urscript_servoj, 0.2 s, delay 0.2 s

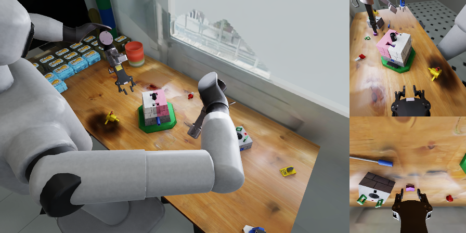R joints 76 39 -91 -73 -46 -48 52, 543 -224 46, 26 1 -97, -4 100 0, 50. L joints -88 60 111 -88 -38 1 -61, 391 203 76, -10 -56 -82, -98 18 0, 29. Camera 49 -447 735, 45 43 -78, 69 -73 0
servoj([1.3332, 0.6797, -1.5884, -1.2773, -0.8073, -0.8297, 0.9006]) # right
rq_move(75) # right
servoj([-1.5341, 1.0544, 1.9344, -1.5296, -0.6656, 0.0112, -1.0711]) # left
rq_move(151) # left

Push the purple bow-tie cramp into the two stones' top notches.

servoj([1.3159, 0.6610, -1.5934, -1.2438, -0.8395, -0.8266, 0.8662]) # right
rq_move(70) # right
rq_move(150) # left
